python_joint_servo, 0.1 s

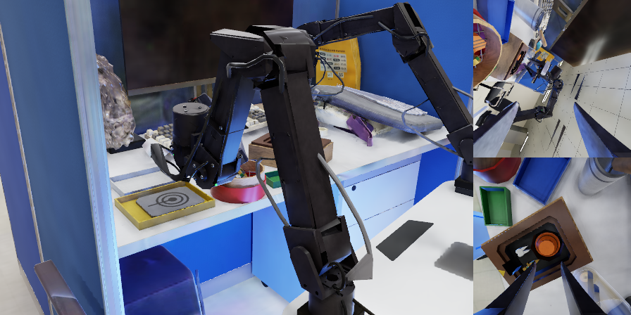R joints 8 125 113 -69 -13 -61, 447 -191 92, 7 24 -97, 95 -32 -1, 41. L joints -6 107 41 73 60 -127, 386 107 176, 39 -92 7, 48 27 83, 87. Camera -255 759 450, 64 -68 -36, -73 -69 0
right.servo_j([0.138, 2.183, 1.980, -1.212, -0.220, -1.065])
right.gripper.move(0.041)
left.servo_j([-0.106, 1.874, 0.717, 1.275, 1.040, -2.210])
left.gripper.move(0.087)

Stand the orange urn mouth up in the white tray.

right.servo_j([0.139, 2.179, 1.981, -1.212, -0.235, -1.062])
right.gripper.move(0.042)
left.servo_j([-0.123, 1.910, 0.730, 1.390, 1.062, -2.293])
